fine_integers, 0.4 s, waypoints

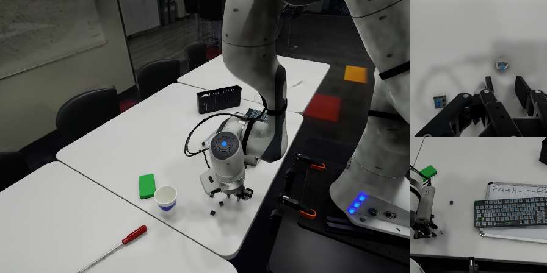R 340 65 20, 2 -34 -94, -100 -6 0, 34. Camera 154 567 689, 41 -68 -60, -87 -50 -2
34023,6454,1975,20967,-19703,3691,3398

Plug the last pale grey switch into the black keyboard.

34171,5531,1786,20965,-19753,3723,3400
